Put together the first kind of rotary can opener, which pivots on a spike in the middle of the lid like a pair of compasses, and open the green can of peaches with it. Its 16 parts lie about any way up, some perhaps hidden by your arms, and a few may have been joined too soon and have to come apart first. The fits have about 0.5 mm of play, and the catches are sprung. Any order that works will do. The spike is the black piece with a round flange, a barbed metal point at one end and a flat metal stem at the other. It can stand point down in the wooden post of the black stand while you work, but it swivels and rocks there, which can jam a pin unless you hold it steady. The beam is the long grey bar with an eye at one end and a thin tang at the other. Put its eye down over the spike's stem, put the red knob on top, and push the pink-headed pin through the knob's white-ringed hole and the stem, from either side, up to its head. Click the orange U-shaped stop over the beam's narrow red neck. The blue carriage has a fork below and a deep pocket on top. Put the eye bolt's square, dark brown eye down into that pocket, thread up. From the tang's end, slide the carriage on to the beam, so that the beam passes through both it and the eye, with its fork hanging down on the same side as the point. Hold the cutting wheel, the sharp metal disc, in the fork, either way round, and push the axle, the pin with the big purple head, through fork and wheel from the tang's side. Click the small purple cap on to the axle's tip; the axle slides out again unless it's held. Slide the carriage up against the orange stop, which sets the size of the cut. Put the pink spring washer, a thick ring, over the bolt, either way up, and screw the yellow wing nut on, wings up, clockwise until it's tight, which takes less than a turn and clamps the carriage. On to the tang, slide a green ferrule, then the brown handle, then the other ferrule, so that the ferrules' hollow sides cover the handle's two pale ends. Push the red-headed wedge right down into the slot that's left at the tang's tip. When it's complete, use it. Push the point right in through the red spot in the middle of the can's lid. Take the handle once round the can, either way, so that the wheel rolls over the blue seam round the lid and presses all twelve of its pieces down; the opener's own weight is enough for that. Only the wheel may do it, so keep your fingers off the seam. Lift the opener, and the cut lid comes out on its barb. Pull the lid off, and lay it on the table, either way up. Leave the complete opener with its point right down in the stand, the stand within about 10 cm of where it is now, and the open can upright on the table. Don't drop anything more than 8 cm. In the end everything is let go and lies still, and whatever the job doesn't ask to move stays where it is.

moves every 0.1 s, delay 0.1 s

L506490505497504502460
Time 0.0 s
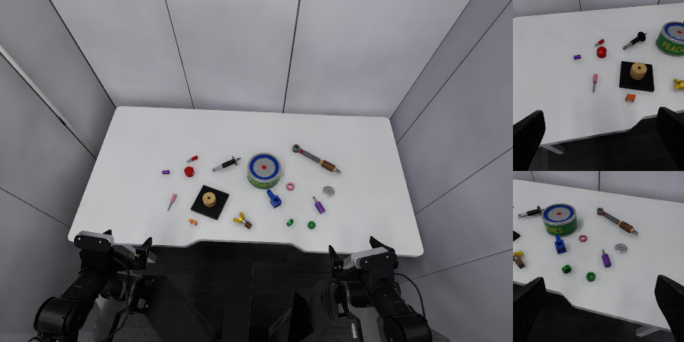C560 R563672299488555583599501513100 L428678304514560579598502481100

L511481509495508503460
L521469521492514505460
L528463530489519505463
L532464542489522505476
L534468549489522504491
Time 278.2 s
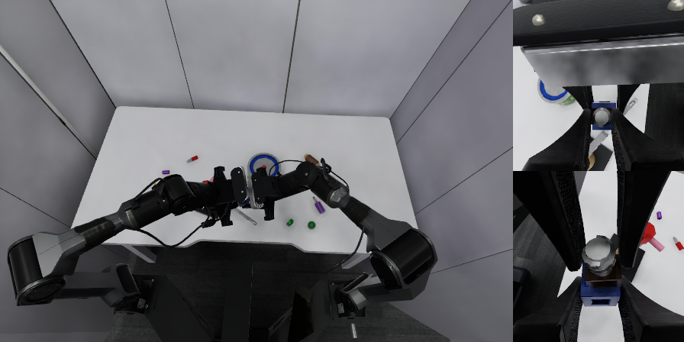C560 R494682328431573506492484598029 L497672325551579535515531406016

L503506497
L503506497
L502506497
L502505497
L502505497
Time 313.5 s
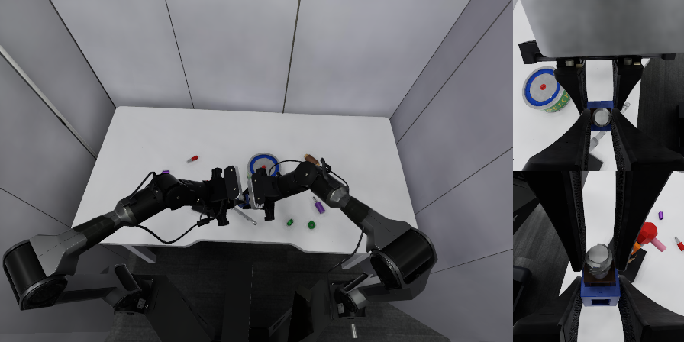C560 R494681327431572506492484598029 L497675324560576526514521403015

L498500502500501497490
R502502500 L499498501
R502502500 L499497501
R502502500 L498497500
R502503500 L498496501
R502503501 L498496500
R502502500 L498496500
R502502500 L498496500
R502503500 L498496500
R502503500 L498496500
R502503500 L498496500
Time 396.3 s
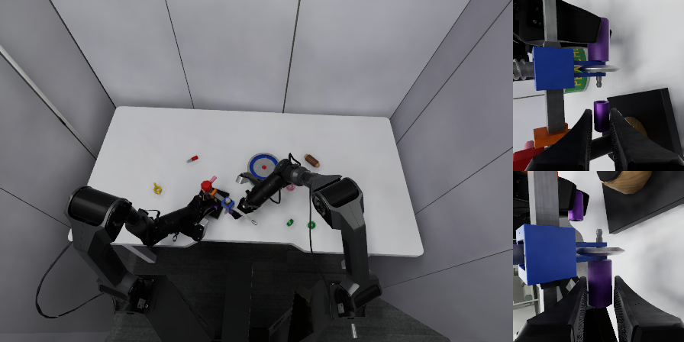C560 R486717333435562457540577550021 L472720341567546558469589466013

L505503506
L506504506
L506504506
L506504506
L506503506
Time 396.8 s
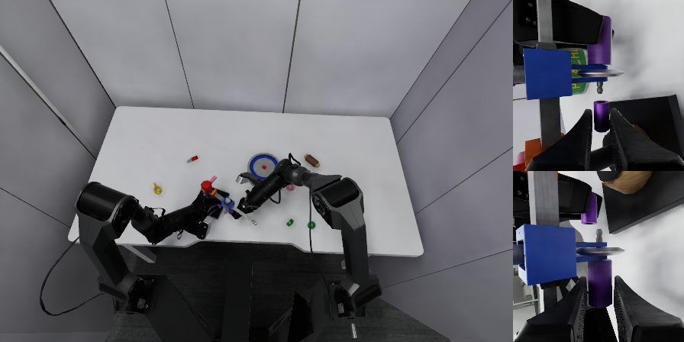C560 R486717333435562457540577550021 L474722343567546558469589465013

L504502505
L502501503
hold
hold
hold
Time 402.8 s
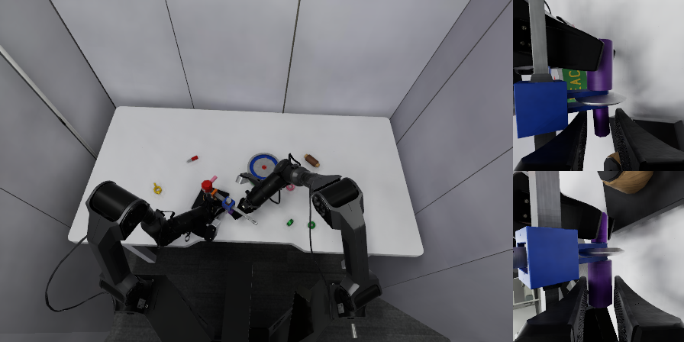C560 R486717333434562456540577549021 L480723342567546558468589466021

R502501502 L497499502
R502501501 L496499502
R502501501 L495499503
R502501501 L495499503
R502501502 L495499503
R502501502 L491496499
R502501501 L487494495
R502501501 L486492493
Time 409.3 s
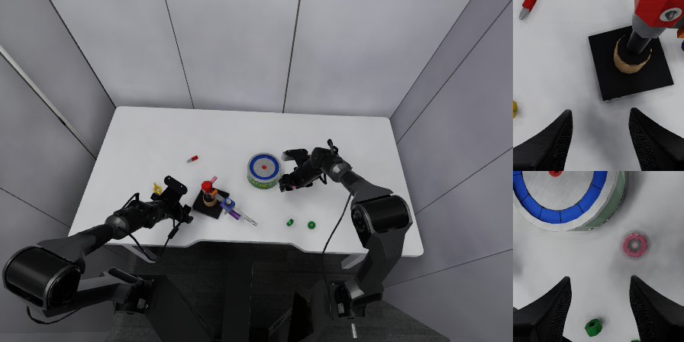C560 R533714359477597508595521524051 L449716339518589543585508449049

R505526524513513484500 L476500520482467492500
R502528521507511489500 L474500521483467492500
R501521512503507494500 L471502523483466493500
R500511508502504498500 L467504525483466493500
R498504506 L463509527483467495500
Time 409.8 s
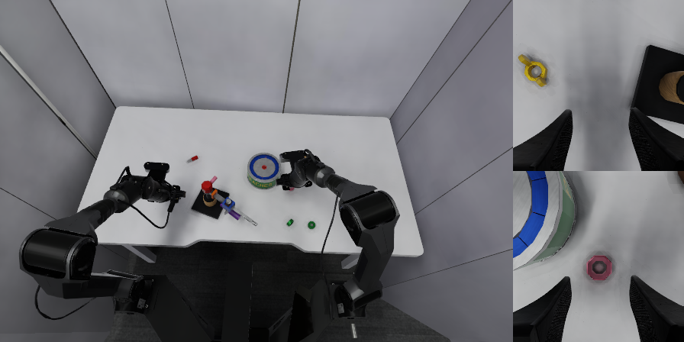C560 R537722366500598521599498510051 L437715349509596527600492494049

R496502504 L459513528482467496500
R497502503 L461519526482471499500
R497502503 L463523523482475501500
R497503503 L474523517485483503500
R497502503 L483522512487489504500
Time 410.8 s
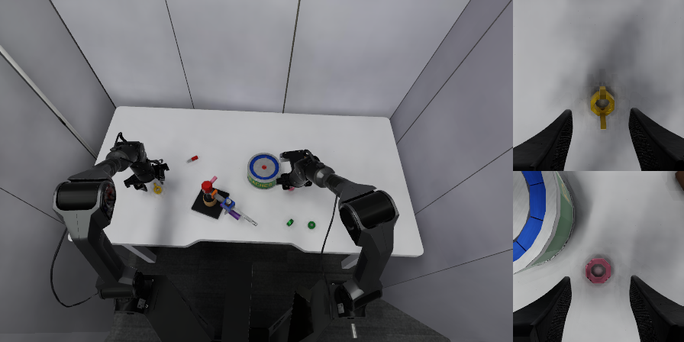C560 R537722367500597523600498509051 L418726363500600499589500546049

R498502502 L501502502
R498502502 L501502502
R498502502 L501502502
R498502502 L501502502
R498502502 L501502502
R498501502 L502501501
hold
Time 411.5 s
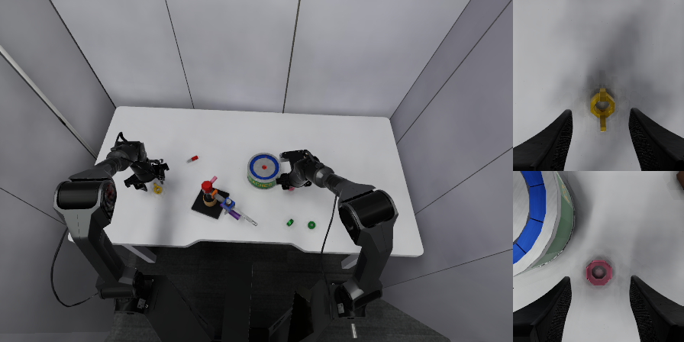C560 R536723367500597523600498509051 L418726363500600499589500546049

hold
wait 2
R499505501495500499500
R498509502490500498500
R499514500489501498500
R501515496491501498500
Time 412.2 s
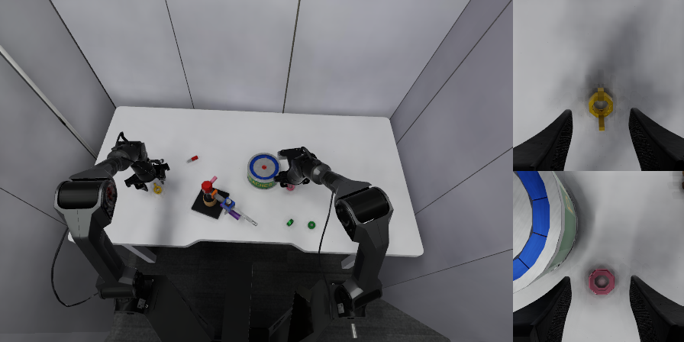C560 R535724369500598520600498510051 L418726363500600499589501546049

R502515495494500498500
R502512498496500499500
R502510498
R502509499
R502509499
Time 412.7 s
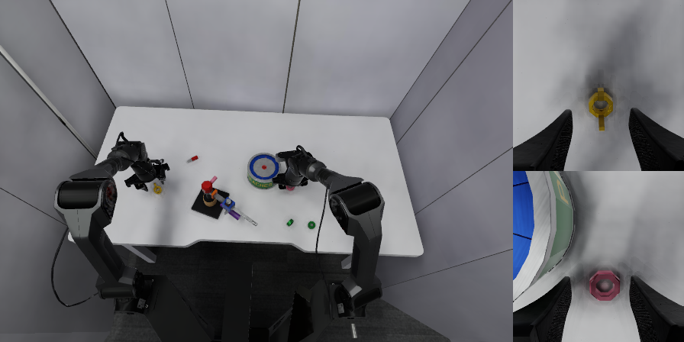C560 R535730369502599514599497509051 L418727363500600499589501546049

R501508500
R501505501
R502502500
R502501500
R502501500
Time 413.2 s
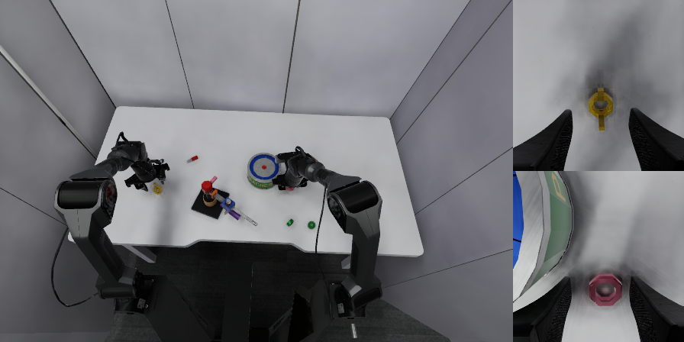C560 R535732369502599513599497510051 L418727363500600499589501546049

R502501500
R502501500
R502501500
R502501499
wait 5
R501501499500500500460
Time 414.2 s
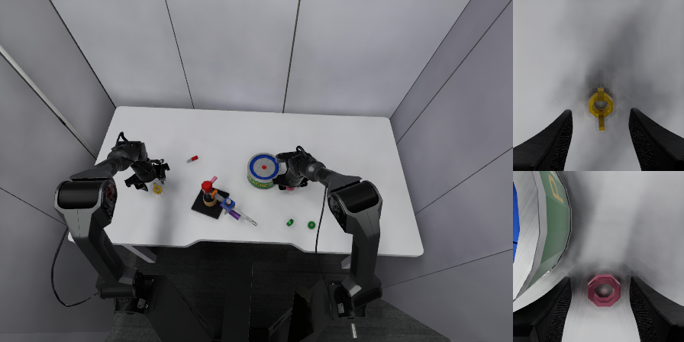C560 R535732369502599513600497509051 L418727363500600499589501546049

R501501499500500500460
R500501499500500500462
R500501498500500500471
R500501498499500500471
R500501498499500500471
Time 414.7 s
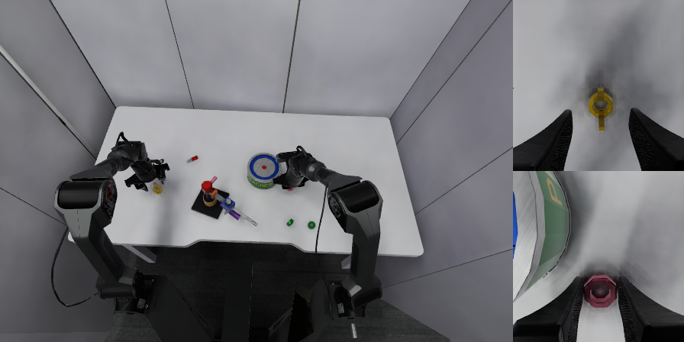C560 R535732369501599513600497509030 L418727363500600499589501546049

R500501498
R500501498
R500501497
R500501498
R500501498
R500501498
R500501498
R500501498
R500501498
R500501498
R500501498
R500500498
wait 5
R501491499
R501481499
R497466492501498500490
R491453489502495500490
R478442485504489501490
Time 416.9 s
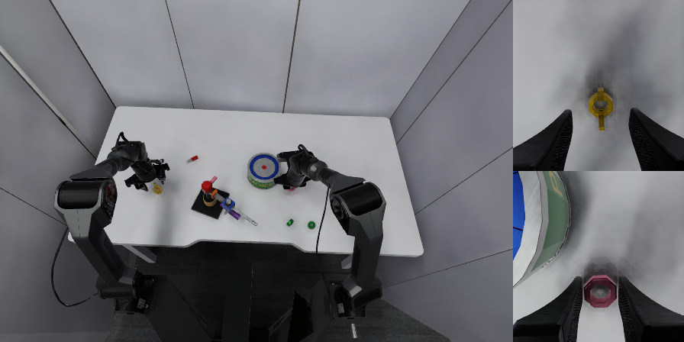C560 R535727367502599512599497510030 L418727363500600499589501546049

R467438479504484502490
R454438479505479503490
R446439480506477503490
R440445479506475503490
R438450478506474504490
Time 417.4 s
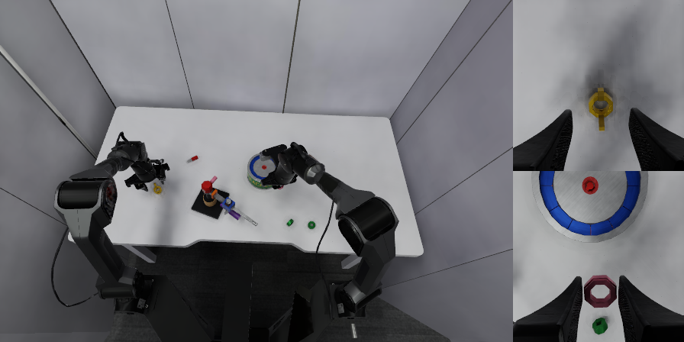C560 R519705357497599514594498534030 L418727363500600499589501546049

R435456474506474504490
R434461471505474504490
R436471468504475503490
R439482467502476502490
R451498472500481500490
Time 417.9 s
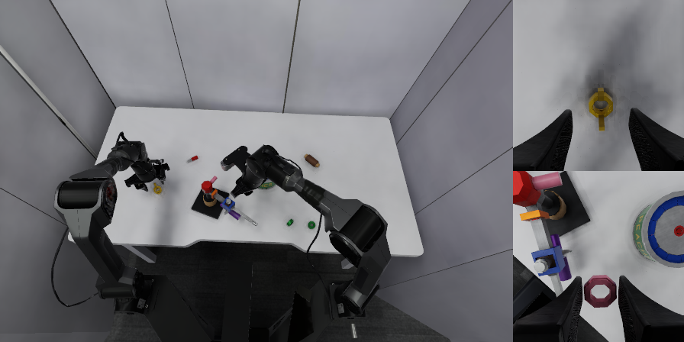C560 R493691345488598517575498566030 L418727363500600499589501546049

R461506478499486499490
R475510488500492500490
R485510495501496501490
R491504501
R494499503502499502490
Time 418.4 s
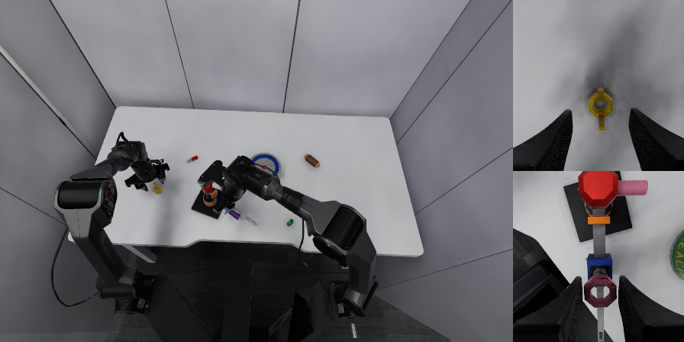C560 R481696336488599512564498577030 L418727363500600499589501546049

R495497503
R495496503
R495496503
R495496503
R495495503502500502490
R495495503502500502490
R495495503502500503490
R495495503502500503490
R495495503502500502490
R496495504502500502490
R496495503502500502490
R495495503502500503490
R495495503502500503490
R496495503502500502490
R496495503502500502490
R496495503502500502490
R496495503502500502490
R496495503502500502490
R496495503502500503490
R496495503502500503490
R495495503502500502490
R495494504502500502490
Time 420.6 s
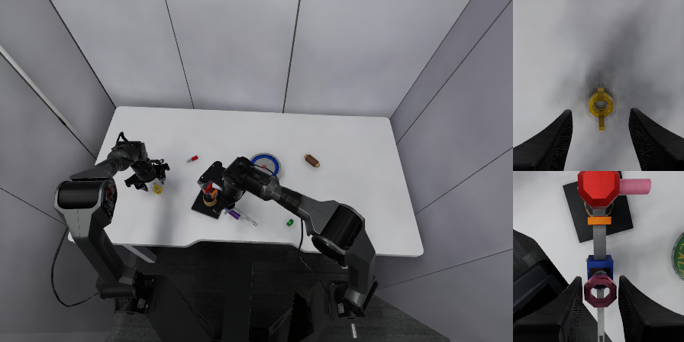C560 R481697336488599512564498577030 L418727363500600499589501546049

R495494504502500503490
R495494503502500503490
R495494503502500503490
R495494504502500502490
R495494504502500502490
R495494504502500503490
R495493503502500503490
R495493503502500503490
R495493505502500503490
R494493505502500503490
R493493506502499503490
R492493506502499503490
R492493505502499502490
R494493505502500502490
R495493504
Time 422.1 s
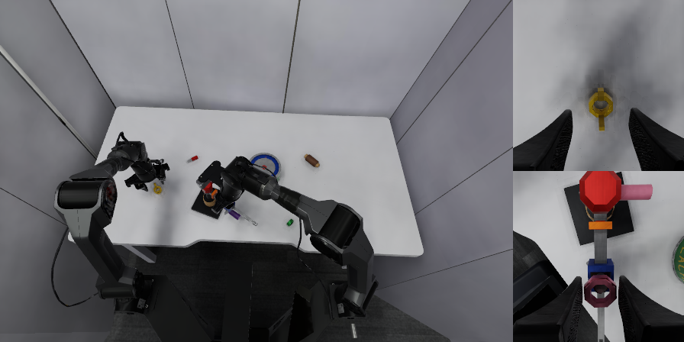C560 R480697337488599512563499577030 L418727363500600499589501546049

R496493503
R496493503
R496493503
R496494503
R497494503
R497494504
R496494503
R496494503
R496494503
R497494503
R496493503
R496494503
R496493503
R497494503
R497494503
R496494503
R496493503
R496493503
R496494503
R497494503
R497494504
R496494503
R496493503
R496494503
R496494503
R496494503
R497493503
R496495504
R497498503
R497499503
R497500503
R496502503
R496503503
R497502503
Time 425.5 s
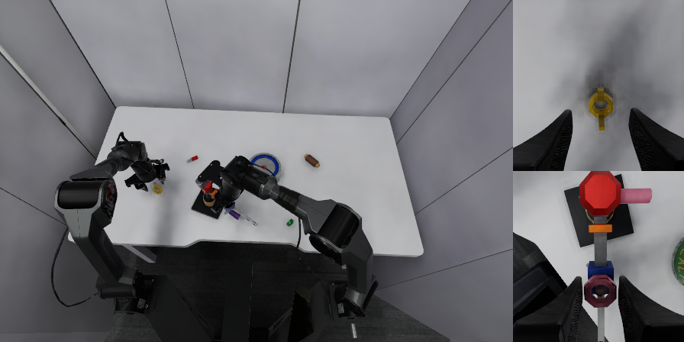C560 R479697337487598512563499577029 L418727363500600499589501546049

R497501503
R497500502
R497500502
R497499502
R497499503
R497500503
R497499502
R497499502
R497500502
R498500503
R497499503
R497499502
R497499502
R497499502
R498500503
R498499503
R498499502
R498500502
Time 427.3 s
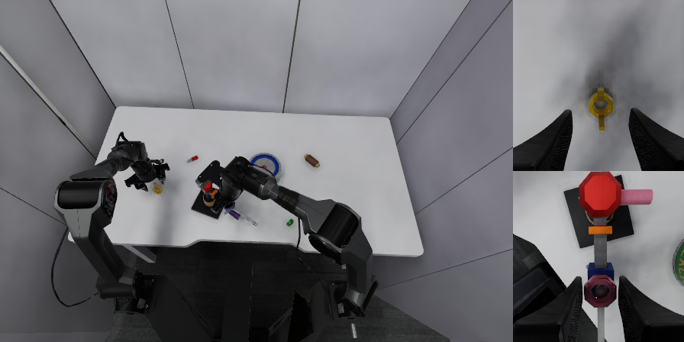C560 R479698338487598512563499577029 L418727363500600499589501546049

R498500502
R498500501
R498500501
R498500502
R498500502
R498500502
R499501501
R499503501
R499502501
R499502501
R499502501
R499502501
R499502501
R499502501
R499502501
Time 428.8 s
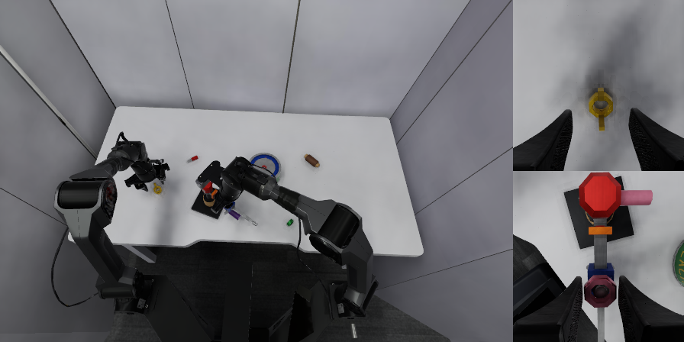C560 R479698338486598513563499577029 L418727363500600499589501546049

R499502501
R499502501
R499502501
R499502501
hold
R500502500
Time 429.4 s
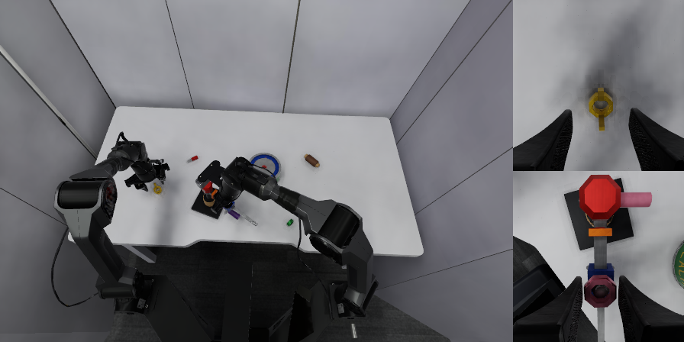C560 R478698338486598513563499577029 L418727363500600499589501546049

R500502500
R501501500
R502500500
R502500500
R503499499
R503499500
R503499500
R503499500
R503499500
R503499499
R503499500
R502499500
R502499500
R502499500
R502499500
R502499500
R502499500
R502499499
R502499499
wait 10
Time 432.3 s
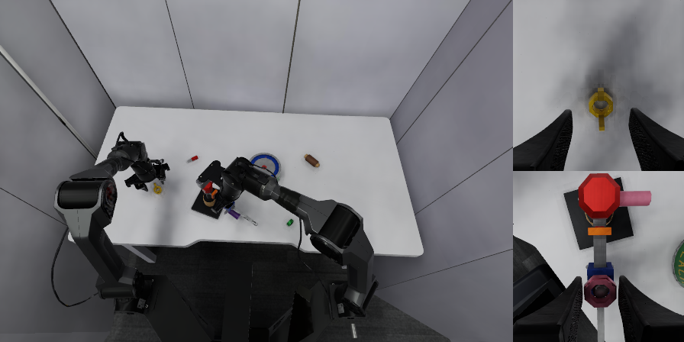C560 R479698338486598513563499577029 L418727363500600499589501546049

R501499500
R500500501
R500500501
R499502501
R498502501
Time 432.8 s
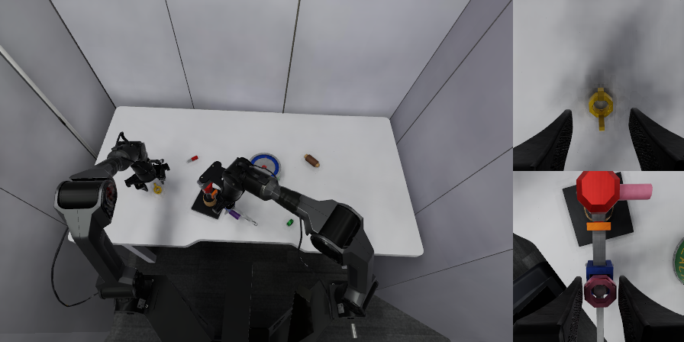C560 R480699337487598512564499577029 L418727363500600499589501546049

R498502502
R497503502
R497502502
R496501502
R496499503
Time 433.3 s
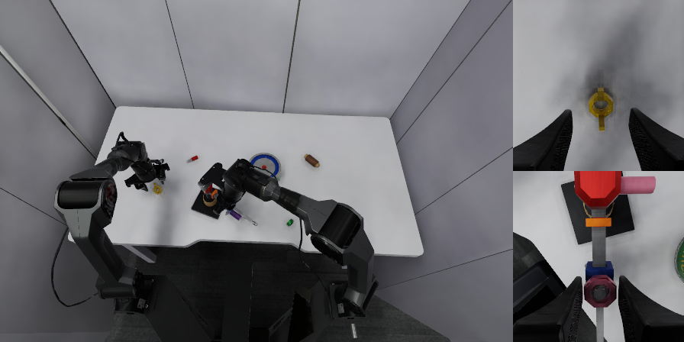C560 R480700337488599512564499577029 L418727363500600499589501546049

R496499503
R496499503
R496499503
R496499503
R496499503
R496499502
R497499501
R498499501
R498499501
R498500501
R498500501
R498500501
R498499501
R498500501
R498500501
R498499501
R498499501
hold
R498500501
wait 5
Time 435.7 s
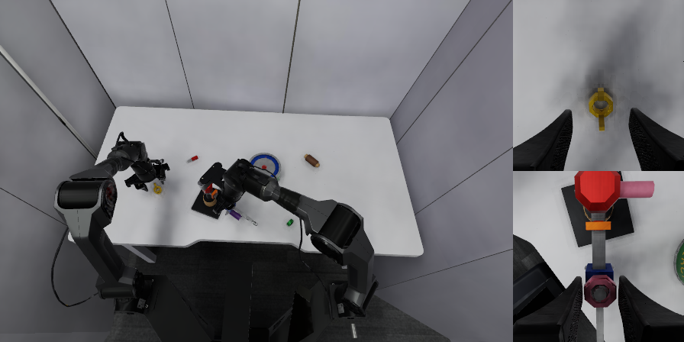C560 R480700338487598513563499577029 L418727363500600499589501546049

hold
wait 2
R500502500
R499504500
R499506500
R500509499
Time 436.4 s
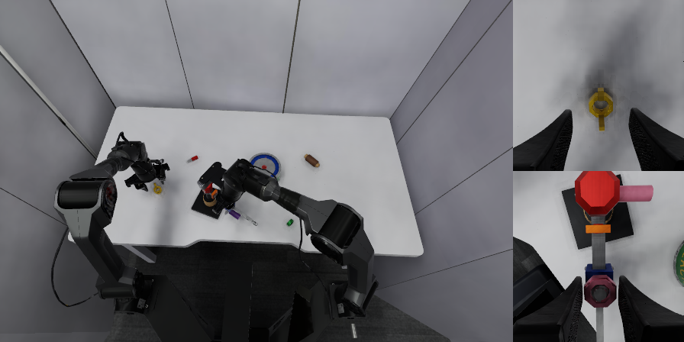C560 R479700338486598514564499577029 L418727363500600499589501546049

R501508499
R501506499
R501504499
R501503499
R501503498
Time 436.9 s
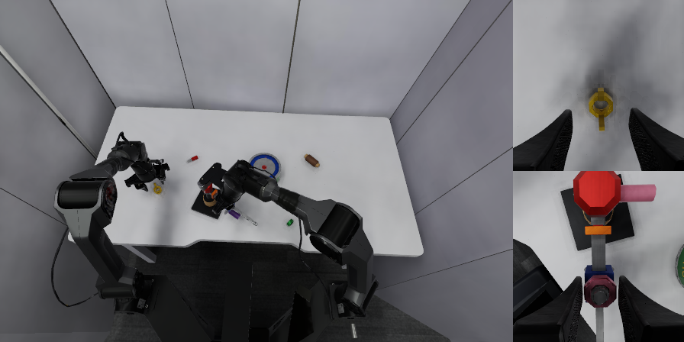C560 R479701338485598514564499577029 L418727363500600499589501546049

R501503498
R501503499
R501502498
R501503498
R501503499
R501503498
R501502498
R501503499
R501503498
R501502498
R501502499
R501502499
R501503498
R501503498
R501502499
R501502499
R501502498
R501502498
R501502499
R501503498
R501503498
R501502499
R501502498
R501502498
R501503498
R501503498
R501503498
R501503498500500499523
R501503498500500499523
R501502499500500499519
R502502499
R502502499
R502502499
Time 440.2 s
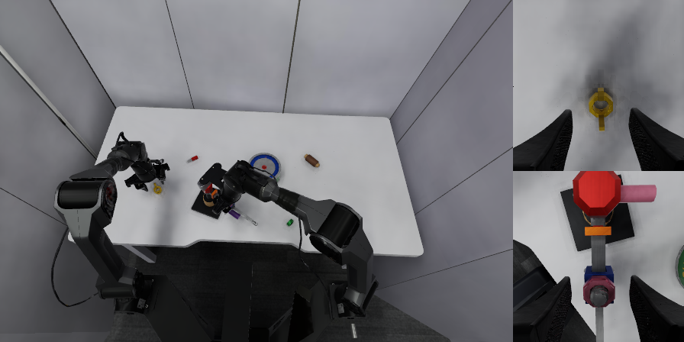C560 R479701338485598514564499577051 L418727363500600499589501546049

R502502499
R502502499
R502502499
R504491497
R506481496
R508474495500500501471
R507468496501500503471
R507472496506499510484
R508479496510499516500
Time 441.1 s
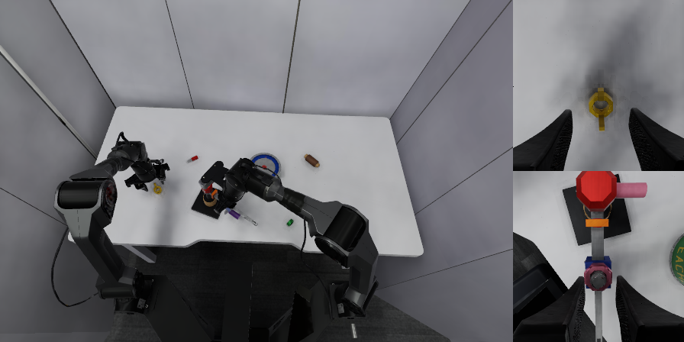C560 R481696337485598515563498577024 L418727363500600499589501546049

R510491494514499519500
R510499494517500521500
R511506492518501521500
R511509491517501521500
R506504494512500515500
